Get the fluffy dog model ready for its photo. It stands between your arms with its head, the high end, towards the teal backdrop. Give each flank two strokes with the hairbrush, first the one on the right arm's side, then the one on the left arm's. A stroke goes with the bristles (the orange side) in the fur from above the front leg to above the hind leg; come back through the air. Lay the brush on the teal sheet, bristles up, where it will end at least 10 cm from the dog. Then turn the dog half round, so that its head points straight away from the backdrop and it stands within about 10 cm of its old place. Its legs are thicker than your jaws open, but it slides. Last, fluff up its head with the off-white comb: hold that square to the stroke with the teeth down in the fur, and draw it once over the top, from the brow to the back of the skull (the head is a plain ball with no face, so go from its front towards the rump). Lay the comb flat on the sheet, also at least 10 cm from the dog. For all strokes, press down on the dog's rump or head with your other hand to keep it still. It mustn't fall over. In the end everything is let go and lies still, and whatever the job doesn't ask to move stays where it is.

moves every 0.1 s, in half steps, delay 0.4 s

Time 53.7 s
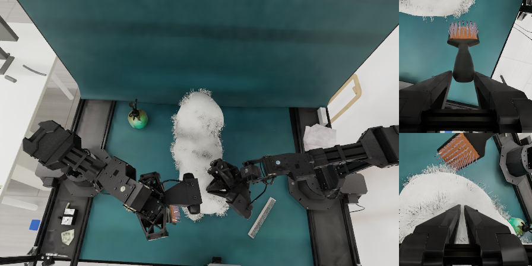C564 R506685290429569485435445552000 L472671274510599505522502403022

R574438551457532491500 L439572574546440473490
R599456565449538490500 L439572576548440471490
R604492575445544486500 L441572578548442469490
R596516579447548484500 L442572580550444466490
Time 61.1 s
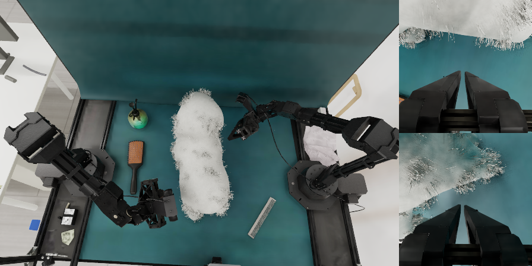C564 R529714348428564474533565569000 L473715292544580541520535409000

hold
hold
hold
hold
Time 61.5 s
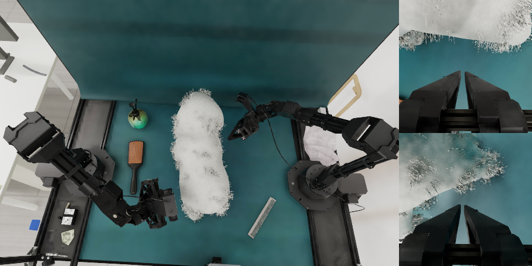C564 R529714348428564474533565569000 L474714292545580540521534408000

R488500499 L512500503
R476500496 L524500504
R466500494 L530504506
R463506493 L533510508
R468510496 L528512506
R472510498 L526512504
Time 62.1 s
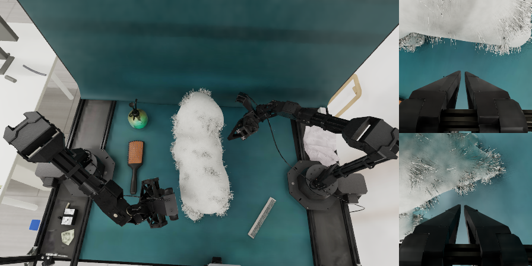C564 R528713348428564474533565569000 L475713292546580540521534408000

R474510508494498498500 L530512496508502503500
R473512514488496499500 L535512487512506503500
R467512520482496499500 L543512481516510505500
R463512521480496499500 L549510481520512503500
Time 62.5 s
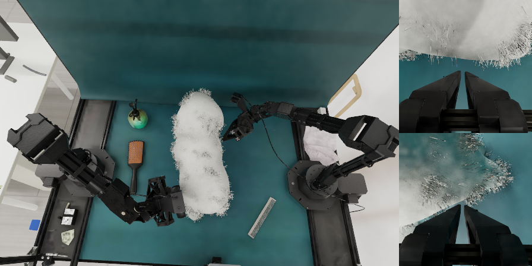C564 R523712346427564474532564569000 L480713293546580540522533408000

R457512521476496500500 L557510480522514502500
R453512521474496498500 L563510484524514504500
R447512518472494496500 L569512487527514506500
R445512516472492496500 L572510493528514506500
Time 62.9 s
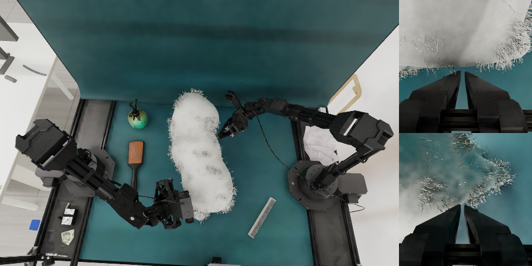C564 R518713349428562469531569566000 L487714291546578543518539410000

R442514508472490494500 L575510505528514506500
R440512502470490494500 L577510513528512506500
R437510490471490492500 L578508523528510506500
R436508480471488492500 L576506531528508506500
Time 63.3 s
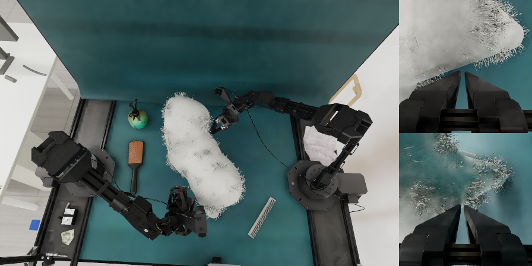C564 R510714353429557458531578555000 L498715288549572549508552415000

R438508470473486492500 L569506537528506506500
R441508466473486492500 L565506543527506506500
R447506462475486490500 L557506546527506508500
R453508459477486490500 L552504548525504508500
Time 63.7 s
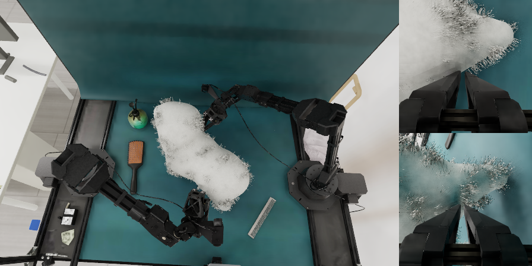C564 R500715355433551446533585541000 L511716288551565556498566425000

R459504457481486491500 L542504549521502507500
R463504457483486493500 L535502548518500505500
R475504464490490497500 L521502539510498503500
R486502471496492498500 L510502527506496502500
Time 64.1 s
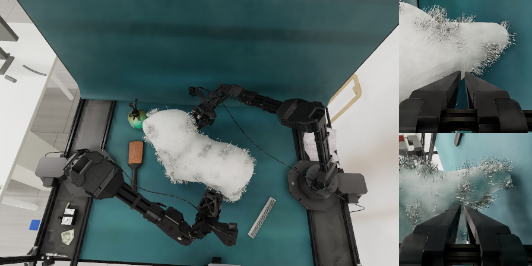C564 R491716353439546435537589528000 L522717292553558562490577437000

R492502501498494500500 L504502494
R494500528498494500500 L504500466
R498500526 L502500468
R501500520 L498500476
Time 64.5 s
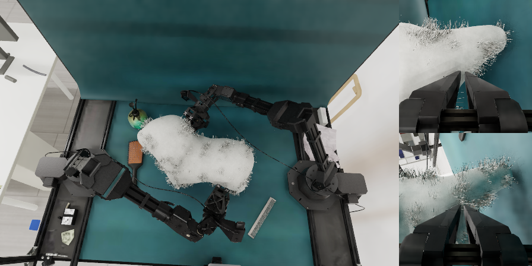C564 R486717350443543430540589522000 L527717296553554566486582445000

R503500514 L497500482
R503502510 L497500488
R503502510 L497498490
R503502510 L498500494
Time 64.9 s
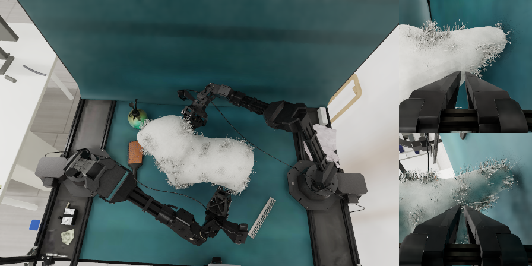C564 R485717352446542427539589522000 L528717295550553569488583445000

R503500508 L500500494
R503500508
hold
hold
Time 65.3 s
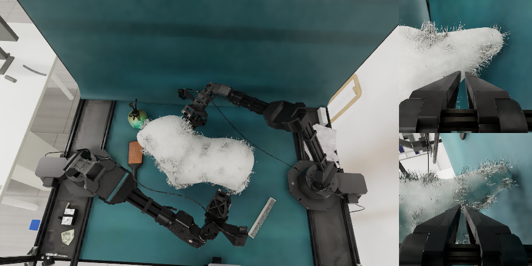C564 R485717352446542427539589522000 L527717293551553568487583445000

hold
hold
R531476514528500500500 L483456483472504500500
R562452530554500500500 L468412466446510502500
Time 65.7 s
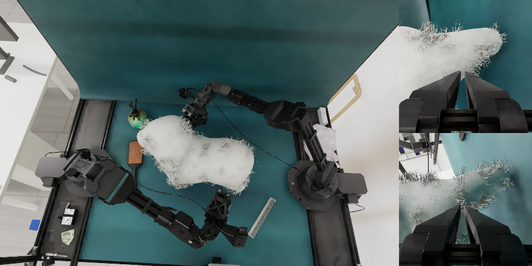C564 R485717353445542428539589522000 L527717293551553568487583445000

R586420532572500503500 L461362481433510495500
R596406527577498505500 L460344507431506491500
R599412513576492503500 L467352542435500489500
R598420501576488501500 L471364570439496486500
R595424485574484501500 L472376590447494486500
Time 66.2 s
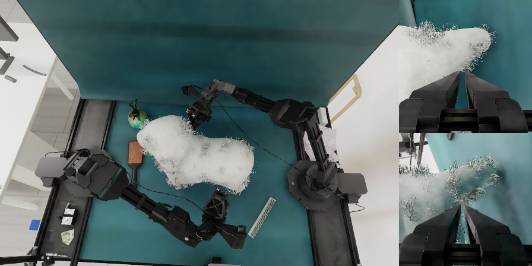C564 R492715356447555436540583539000 L524710288552566555483571431000

R590426474574480499500 L471384596453492483500
R579430454572474499500 L467398605457488483500
R572432445570470501500 L466408611459488485500
R563436433568466501500 L462424621461484487500
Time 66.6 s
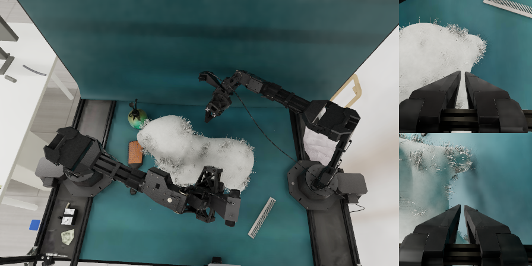C564 R509700360448578465535557574000 L519685294558578526485541410000

R557442426564464501500 L459438627463482487500
R544448409560456502500 L455460631463480489500
R535456399558452500500 L451478636463480491500
R520468386552448498500 L449510634460478497500
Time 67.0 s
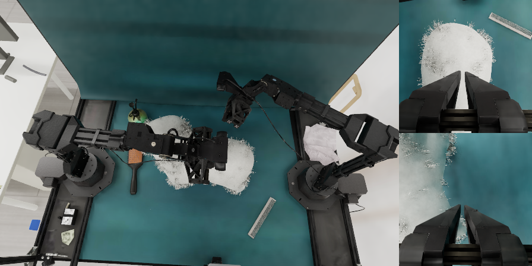C564 R523686353450586493521519596000 L514667312564576509494517402000

R509480377550446496500 L449534632454478501500
R497502370545444491500 L452568614446480508500
R489520366541444487500 L453592600441482510500
R483546373539450481500 L457618575433486513500
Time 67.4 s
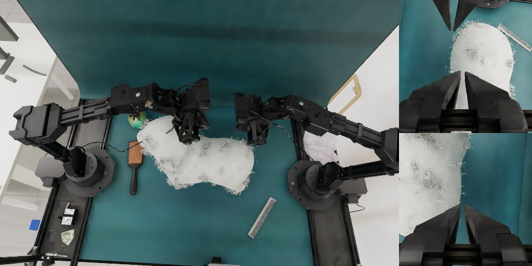C564 R530675337448584511493483598000 L506659335568573501506496400000

R477566379540454477500 L462638557427488515500
R474594392544458473500 L466644532423490513500
R475610404548460471500 L469642514419490512500
R477628425552464468500 L472632496416490508500
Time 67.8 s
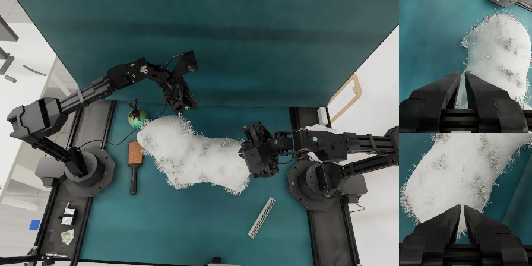C564 R530673313446583515459459582000 L497669355566574486518467407000

R478638441556466468500 L473626482416488506500
R482646471558470468500 L474616472416486504500
R487650487560470468500 L475606464418484504500
R494602498541480479500 L484566475444488502500
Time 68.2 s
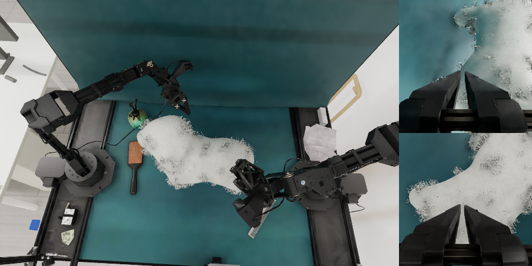C564 R527687295453585523434449555000 L491692361561567458527432432000

R500552500521488488500 L491532489472492500500
R500520502510494497500 L498510498488496497500
R502514502506498498500 L496508500492496499500
R502514502506498498500 L496508500494496498500
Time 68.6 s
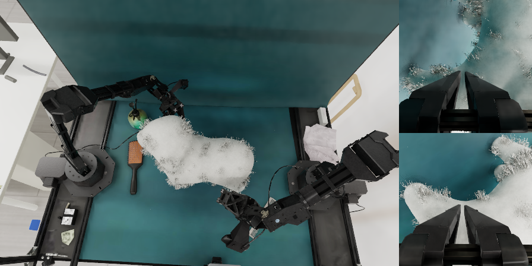C564 R524710289463583542417450525000 L487711356562545436534411470000

R504514500 L496508500494496498500
R502512500 L496506502
R502506498 L498504502
hold
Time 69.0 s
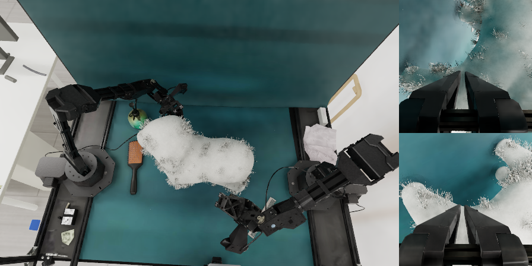C564 R523712289464582545415451521000 L487712355563540434534409477000

hold
hold
hold
hold
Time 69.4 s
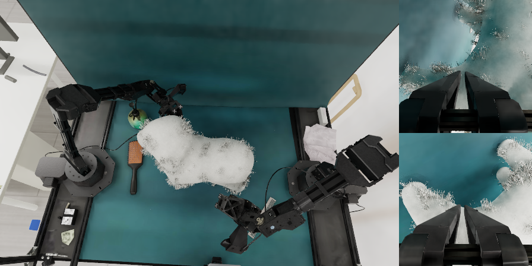C564 R524714289464581546414452519000 L486713356564539434534408479000

R501500520 L498500478
R503498540 L497502458
R503496544 L499498456
R501488544 L501488458
R511488537493510511500 L492490469508504495500
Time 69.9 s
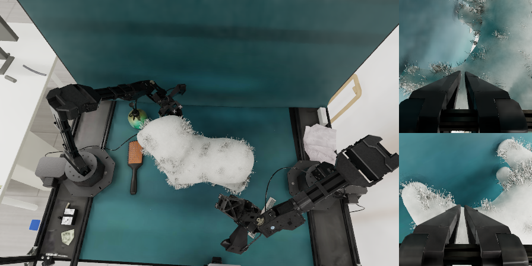C564 R524714289464581547415452519000 L486714356564539434534408480000

R523488536487516517500 L484490473512502493500
R529490546482524523500 L476492468513502491500
R534492556478530526500 L471494464513502491500
R535494570474534528500 L469496458515502491500
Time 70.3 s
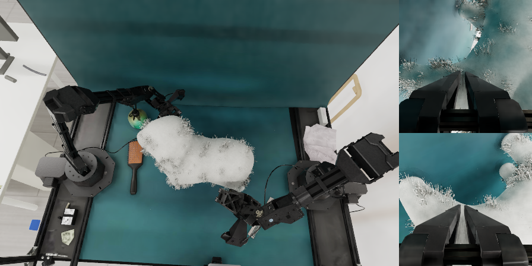C564 R525716295465581547414452519000 L485715350565539434535408480000

R535498576472538530500 L469498456517502489500
R532498584470540530500 L470500448519502489500
R530500588468542530500 L472500442517502489500
R523500593464544531500 L477500433519502489500
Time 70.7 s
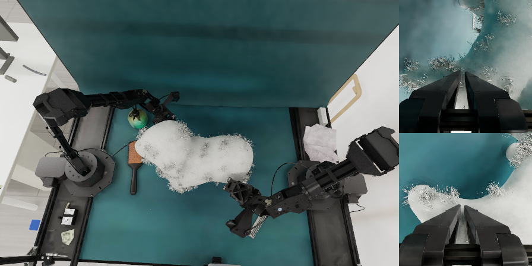C564 R530716301460582542425445536000 L481715346567540438530408474000

R517502593462544529500 L483502429519504491500
R509502594460544527500 L489504423519504491500
R503500594458546527500 L493504424519504491500
R492500591458544527500 L501504426519504491500
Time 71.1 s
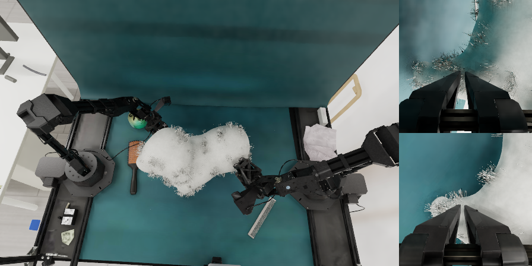C564 R535716313455582536447443563000 L475715340571542444524410464000

R484500587460544525500 L505504429519502491500
R476500580460542523500 L511506433520502493500
R467500573459542521500 L515506435518502493500
R460494565461540521500 L518506443516502493500
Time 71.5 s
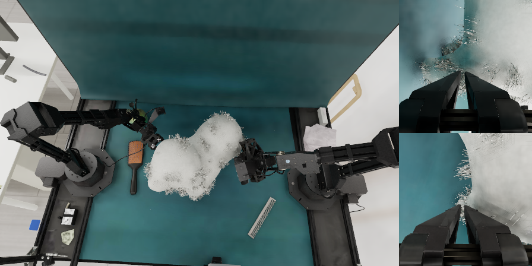C564 R537717329451583528474456586000 L473716329574544449519414453000

R456492559465536519500 L520504448516502495500
R458490551471530516500 L521504456514502495500
R461488543475526514500 L522502464512502497500
R472488528485516511500 L512502477506502498500
